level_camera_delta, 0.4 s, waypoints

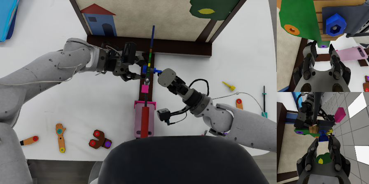R 75 798 194, -79 -21 57, 5 -96 -27, 34. L 25 872 225, 94 31 -12, -12 -1 -99, 37. Camera 1072, 0 99 17, 100 0 0

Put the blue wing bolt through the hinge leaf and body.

R497499500492500501466 L500500500500500500463
